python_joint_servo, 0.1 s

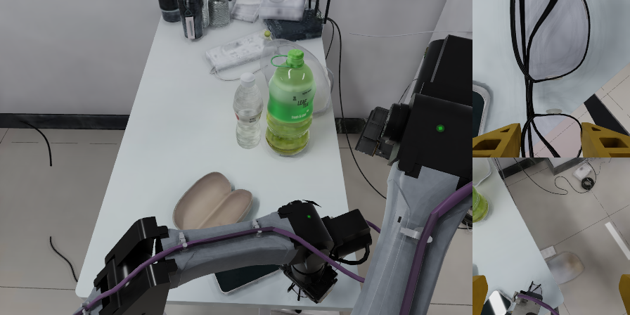R joints -21 77 110 -84 5 5, 258 -347 370, 56 -31 -77, -48 -88 0, 93. L joints -69 133 118 -65 -2 -24, 183 -225 60, 10 -13 -99, -71 -71 2, 38. Camera -109 -119 806, 63 5 -78, 5 -100 -3
right.servo_j([-0.373, 1.337, 1.923, -1.465, 0.081, 0.091])
right.gripper.move(0.093)
left.servo_j([-1.198, 2.329, 2.057, -1.140, -0.039, -0.415])
left.gripper.move(0.038)

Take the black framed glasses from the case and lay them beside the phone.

right.servo_j([-0.374, 1.338, 1.925, -1.469, 0.078, 0.090])
left.servo_j([-1.206, 2.355, 1.974, -1.057, -0.072, -0.427])
left.gripper.move(0.034)
